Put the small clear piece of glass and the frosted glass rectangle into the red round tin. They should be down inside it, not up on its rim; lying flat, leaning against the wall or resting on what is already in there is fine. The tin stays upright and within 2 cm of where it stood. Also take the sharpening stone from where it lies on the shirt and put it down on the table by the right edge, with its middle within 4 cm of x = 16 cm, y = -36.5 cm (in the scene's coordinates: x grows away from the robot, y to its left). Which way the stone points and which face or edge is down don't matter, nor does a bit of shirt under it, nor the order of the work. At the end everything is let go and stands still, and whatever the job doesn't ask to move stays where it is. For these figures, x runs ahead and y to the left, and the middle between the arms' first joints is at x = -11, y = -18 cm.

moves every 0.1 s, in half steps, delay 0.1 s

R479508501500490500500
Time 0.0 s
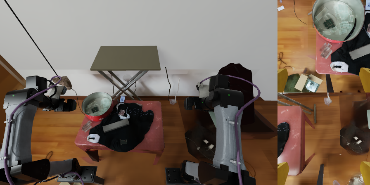C548 R573634344502587549600501495093 L394636345502589546600499498093

R458516504500480500500
R420532507500460500500
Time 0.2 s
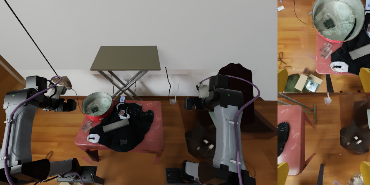C548 R571636344500588547600501497093 L394636345502589546600499498093

R390534510504444499500
R365536512508432500500
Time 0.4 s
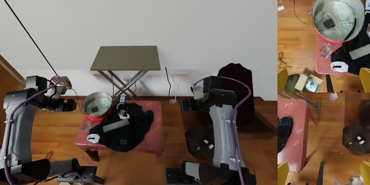C548 R561642344493590543599501515093 L394636345502589546600499498093

R352534515512426503500
R345536517513422505495
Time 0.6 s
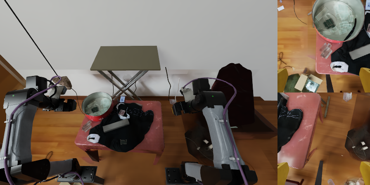C548 R552646345487590541596501529093 L394636345502589546600499498093

R343538519513420505495
R342540523511420507495
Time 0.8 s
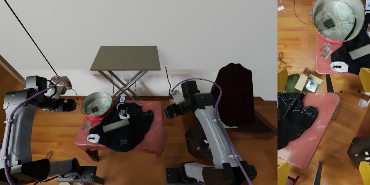C548 R540650345478589539588501548089 L394636345502589546600499498093

R340548524509418506500
R340552524506418508500
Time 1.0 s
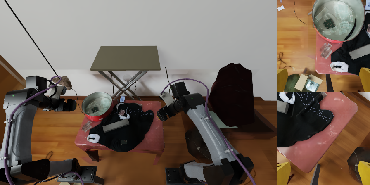C548 R525655347469589532572501569087 L394636345502589546600499498093

R339552520506418508500
R337550517506416508500
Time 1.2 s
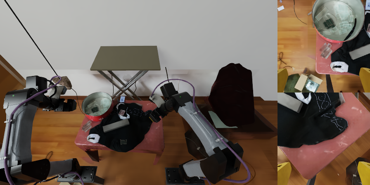C548 R513662348463590523557502582087 L394636345502589546600499498093

R335544517506416510500
R330532520509414513500
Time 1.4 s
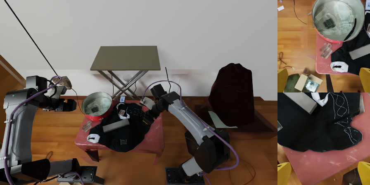C548 R504667349461591516543503590087 L394636345502589546600499498093

R331528518509414515500
R332532512507414514494
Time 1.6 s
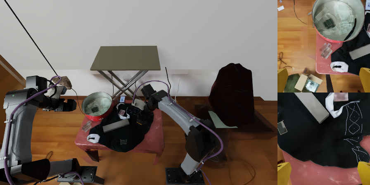C548 R488672352456590506518502598085 L394636345502589546600499498093

R338538505503414511494
R359536496500420510500
